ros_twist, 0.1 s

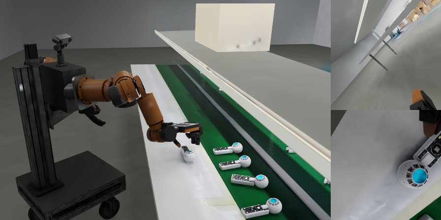R 361 -798 72, 0 0 -100, -80 60 0, 80, tips -96 -67 155, -125 -151 155, -101 -171 152, -37 -90 42, -19 -109 35. L 572 517 -148, 87 32 -37, 32 -94 -8, 151, tips -94 46 167, -184 208 115, -159 231 111, -37 91 43, -19 109 35. Base. Head -57 30. Camera -801 -1807 847, 66 67 -34, 71 -70 0

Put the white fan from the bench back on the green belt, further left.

right_twist: {linear: {x: 0.006, y: -0.003, z: -0.072}, angular: {x: -0.01, y: -0.01, z: 0.04}}
right_gripper: {position: 0.080}
right_thumb: {thumb_x: 0.000, thumb_y: 0.000, thumb_z: 0.000}
right_index: {index_x: 0.000, index_y: 0.000, index_z: 0.000}
right_middle: {middle_x: 0.000, middle_y: 0.000, middle_z: 0.000}
right_ring: {ring_x: 0.000, ring_y: 0.000, ring_z: 0.000}
right_little: {little_x: 0.000, little_y: 0.000, little_z: 0.000}
left_twist: {linear: {x: 0.000, y: 0.000, z: 0.000}, angular: {x: 0.00, y: 0.00, z: 0.00}}
left_gripper: {position: 0.151}
left_thumb: {thumb_x: 0.000, thumb_y: 0.000, thumb_z: 0.000}
left_index: {index_x: 0.000, index_y: 0.000, index_z: 0.000}
left_middle: {middle_x: 0.000, middle_y: 0.000, middle_z: 0.000}
left_ring: {ring_x: 0.000, ring_y: 0.000, ring_z: 0.000}
left_little: {little_x: 0.000, little_y: 0.000, little_z: 0.000}
cmd_vel: {linear: {x: 0.000, y: 0.000}, angular: {z: 0.01}}
head: {pan: 0.00, tilt: 0.00}
